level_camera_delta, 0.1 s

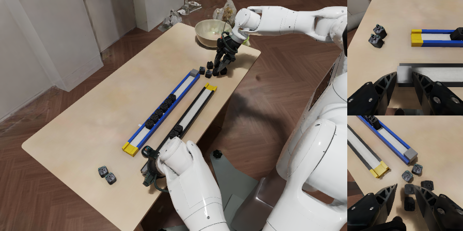R 221 742 906, -42 90 -10, -23 0 97, 42. L -87 765 349, -43 87 26, 53 0 85, 33. Camera 799, 0 78 62, 100 0 0

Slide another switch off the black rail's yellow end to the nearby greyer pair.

R486493473500489500509 L500500500500500500486
